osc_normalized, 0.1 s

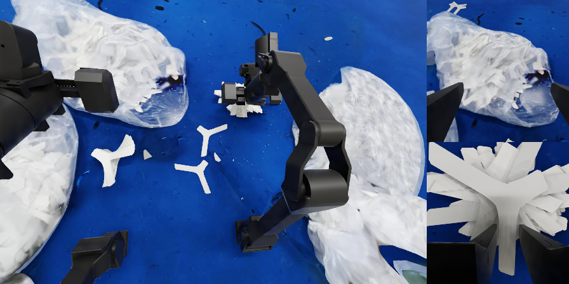R 427 -206 71, 14 -1 -99, 1 -100 1, 19. L 356 199 298, 78 0 -62, 0 -100 -1, 86. Camera 163 2 605, 22 -17 -96, -4 -99 16

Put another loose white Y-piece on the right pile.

[-0.002, -0.002, 0.003, 0.000, 0.000, 0.000, 1.00, 0.000, 0.000, 0.000, 0.000, 0.000, 0.000, -1.00]
